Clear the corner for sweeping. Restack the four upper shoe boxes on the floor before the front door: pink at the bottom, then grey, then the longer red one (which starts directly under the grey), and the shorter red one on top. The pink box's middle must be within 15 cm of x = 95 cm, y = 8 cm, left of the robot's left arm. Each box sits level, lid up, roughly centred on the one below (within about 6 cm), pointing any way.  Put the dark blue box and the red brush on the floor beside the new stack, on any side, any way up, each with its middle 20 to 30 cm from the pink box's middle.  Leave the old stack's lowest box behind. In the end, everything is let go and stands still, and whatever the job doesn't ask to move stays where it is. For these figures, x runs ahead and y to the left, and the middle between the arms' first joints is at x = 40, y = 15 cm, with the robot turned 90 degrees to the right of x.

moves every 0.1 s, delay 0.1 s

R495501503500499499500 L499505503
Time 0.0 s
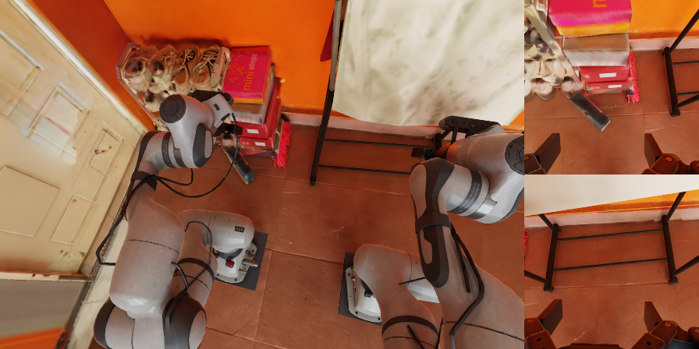C565 R607686345509588546596504474088e556637204 L444687383513589544597498475088e425637236

R491502505500497499500 L497509507500499499500
R480506512501494498500 L494520515500499497500
R473508516501491498500 L491527520499499496500
R479507512501494498500 L494520515499500497500
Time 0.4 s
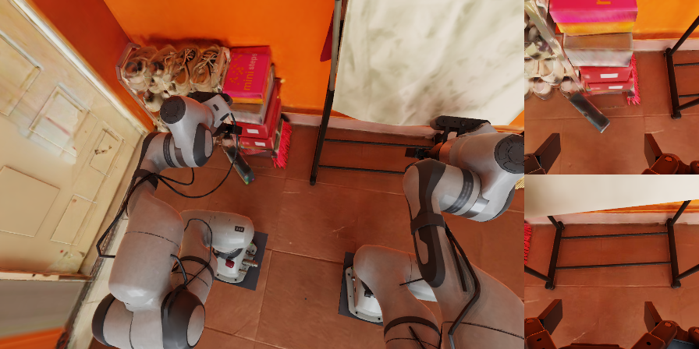C565 R602687348508588547598502480088e558637203 L442693387515589543597495476088e425634239

R480506511501494499500 L495518514498500497500
R475507512501492499500 L495519515497499495500
R465511516500489499500 L491529520496499494500
R467512515500489500491 L493528521495500494491
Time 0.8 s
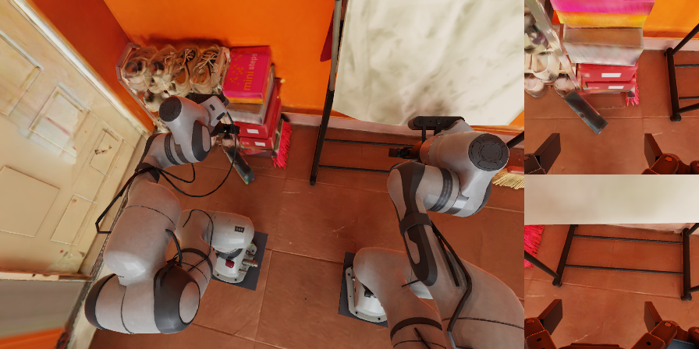C565 R591691353504587548600500492088e563636204 L439702393519590540597489478088e423626249

R469511513500489500491 L494524518493500493491
R467511512500489501493 L493523518493499492493
R467512512500489501491 L493523518492499493491
R467513512500489502491 L495522516492499493491
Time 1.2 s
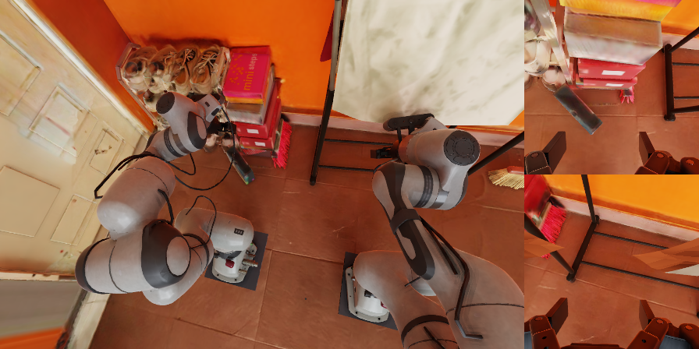C565 R577695358497588548600500508078e570632207 L436713399528591531596477481079e421618266

R468513512500489502494 L494521516491499492492
R467513511500488502492 L494520515491499492492
R468513510500488502491 L494520514491498492491
R468514510501489502493 L496519514491498492491
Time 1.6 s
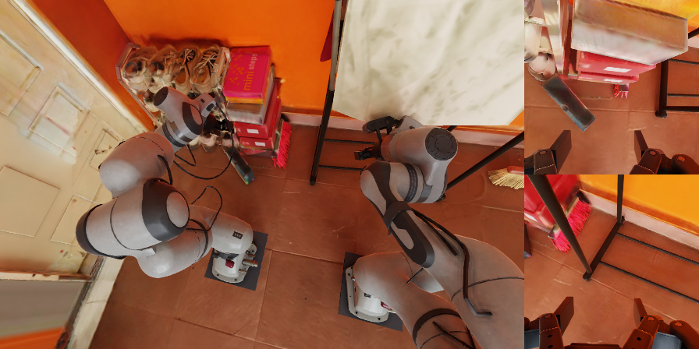C565 R564701362487588546597502525065e577626214 L433723405537591520593465488067e420613285

R468514510501489502491 L495519512492497492489
R468516510501489502491 L494518512492496492492
R468515510502489502491 L495517512493496492494
R469514510503489501490 L496516512494495493491
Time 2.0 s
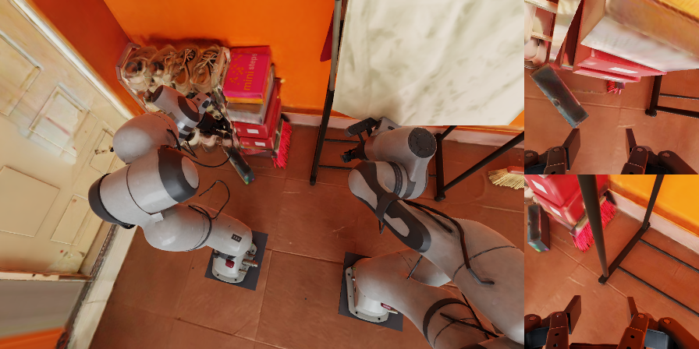C565 R551707365478587544591503540053e583621224 L431730409546588512589454498052e424612301

R468515510503489501492 L496516511496494493491
R469516510503490501494 L497515509497494493494
R469516512504490499492 L496514509498493493492
R469516512504490498491 L496514510499492493492
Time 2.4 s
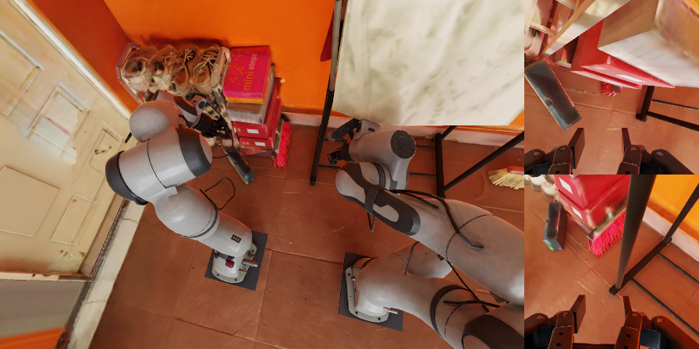C565 R538714369471585544584501554043e587616237 L429737413554584511583446509042e429613314

R471515512504491498494 L497513509501491493494
R472515513505491498492 L496513507503490494492
R471515514506491497492 L498512508504490494492
R476513511504493497494 L499510506504492495495
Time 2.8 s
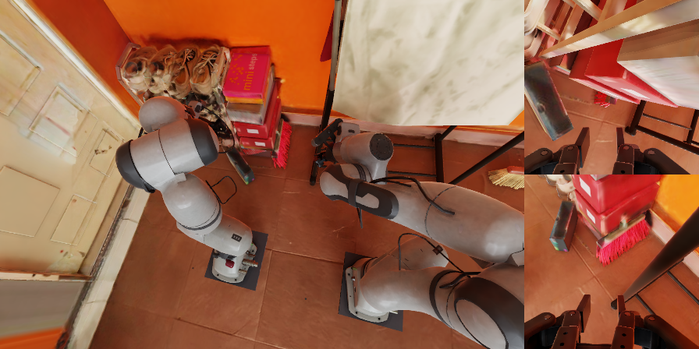C565 R525720373468583545575494565030e584613251 L428742416559578520576438520029e431615321

R477513514505494496494 L498511506505491495494
R476513515506493495494 L498510508507489495494
R482511510504495497500 L498508504506492497500
R484511512504496496495 L499508504506493496495
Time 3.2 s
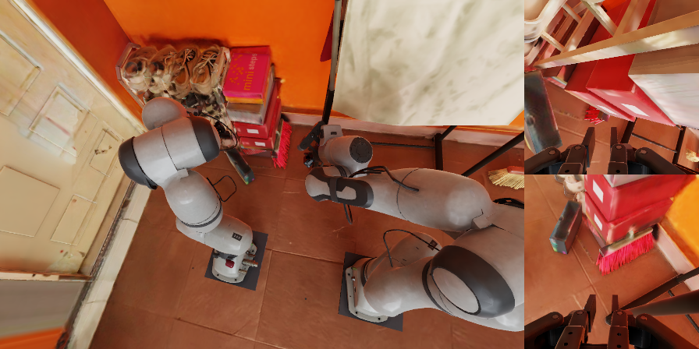C565 R515726378468582547568485572021e577611264 L427746418561572534568431525020e432616324

R483508515505494495495 L499506507507491495495
R475514517506493493491 L499510506510489493491
R475516519506493493495 L501511504510489494495
R480512520506494493491 L500507507511489493491
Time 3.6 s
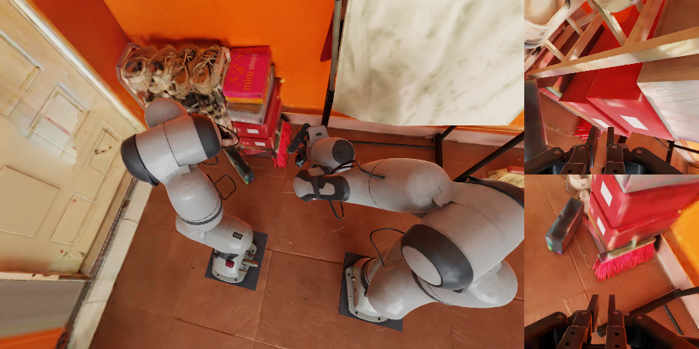C565 R507731383471581550559474576012e567612274 L426749420560562549559423525012e432617327

R479512520506494493495 L499508506511489493495
R479514523506493492491 L499507506512489492490
R478514524506493492495 L500508506511489492495
R478512526505493493495 L501507505511489491500
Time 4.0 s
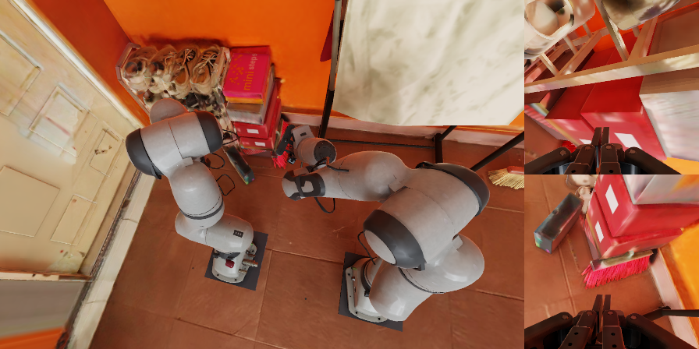C565 R499736391474580555548462579003e554616283 L426752423557547568546414521002e432620332

R479512527505493493500 L500507506512489490500
R480512529504493493500 L500507506511490489500
R481512531504493493500 L500508505510491489500
R487507521503496495500 L501504505506494494500
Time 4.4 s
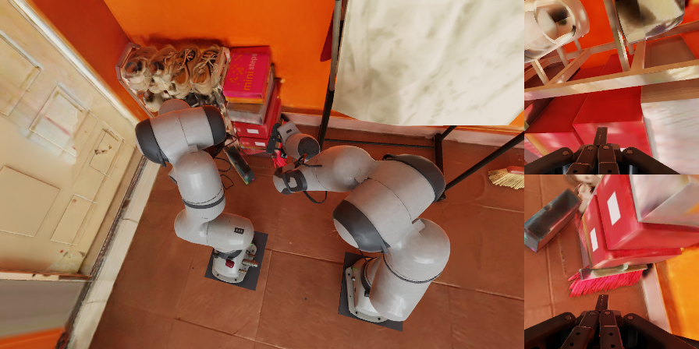C565 R490741402476579557535452580000e543622291 L426754425551527582529405513000e432626342

R489507521502496496500 L501503504506494494500
R485507523502494496500 L501502505506493491500
R488507522502495497500 L500505503506495492500
R491508522502496497500 L501507502504496494500
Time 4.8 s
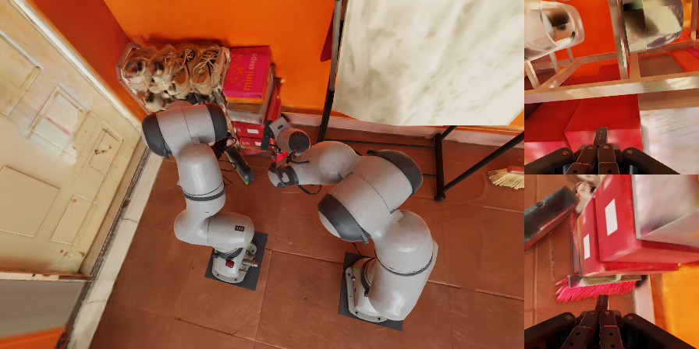C565 R485745411477578558526447581000e537627297 L426755426545514588517402507000e431631349

R490505516501495497500 L501500506503496493500
R489505520501496498500 L501502504503496493500
R495504515 L500504501502498496500
R495503509501498499500 L499502502502498497500
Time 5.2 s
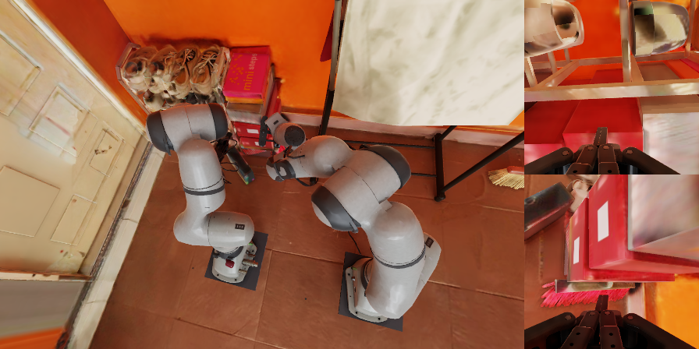C565 R482747419477578558520445581000e535631302 L427757427542507591508400503000e430637355

R494502507501497499500 L500500503502498497500
R495502510500497499500 L501501502501498497500
R497503510 L500503501501498497500
R496501508500498499500 L500500502501499497500
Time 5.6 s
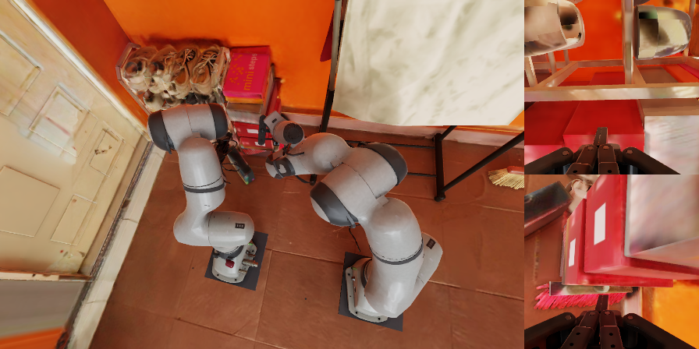C565 R481748422476578558517444581000e535634305 L427757428540503592504400502000e429639357

R495502504
R496503504 L500502502501499499500
R497502507500499500500 L500501502501499498500
R497501507 L500502501
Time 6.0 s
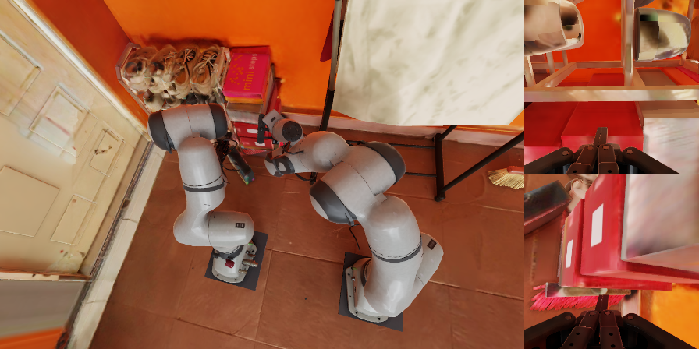C565 R480748424476578558515444581000e535635307 L427757428539501592501400501000e428640357

R498501503
hold
hold
hold
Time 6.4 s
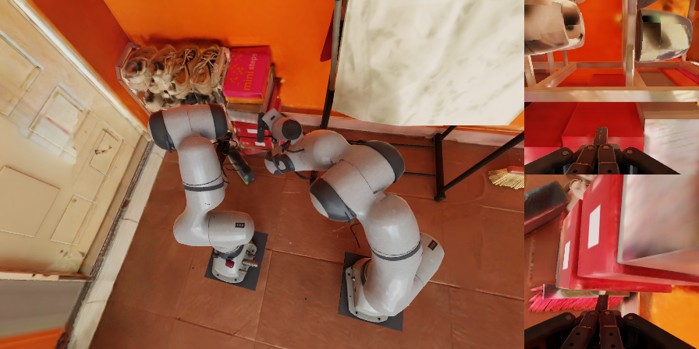C565 R479749425475578558514444582000e535636308 L427758428538501592501400501000e428641358

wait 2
R500503502 L502500504
R499505504 L503500507
R498513510 L505501515
R496518514 L506501520
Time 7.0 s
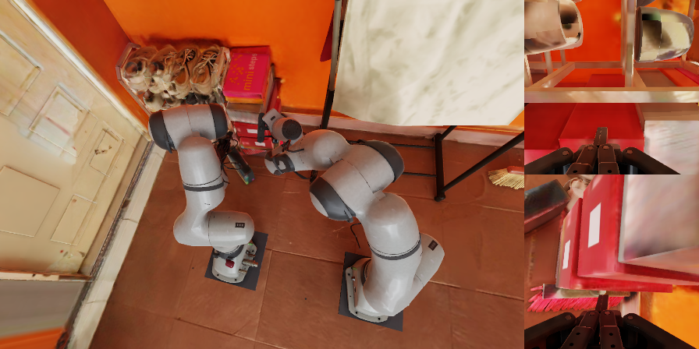C565 R479750426476578558514444582000e534637309 L427757430539500592500400500000e428641358

R495521515 L508502523
R494519515501500500500 L509502522
R491512510 L509502515
R490508507 L509502509
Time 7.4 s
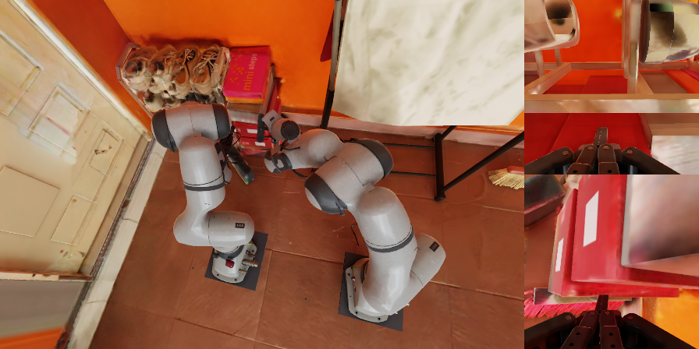C565 R478758431476578558514444581000e532643314 L431757439539500592500400500000e430641359

R489501503 L510502501499501499500
R489499502 L513501498500503499500
R489498501501499501500 L515501497500503500500
R486497500 L518501497500504500500
